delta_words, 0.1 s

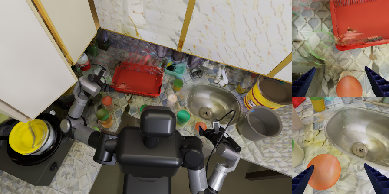R 445 1168 394, -10 58 81, 99 -1 14, 103. L -271 1071 646, 15 83 53, 95 2 -31, 103. Camera 1269, 1 88 47, 100 -1 0

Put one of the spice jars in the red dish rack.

R left 27 up 3 away 2 tipaway 2 ccw 7 tipleft 1
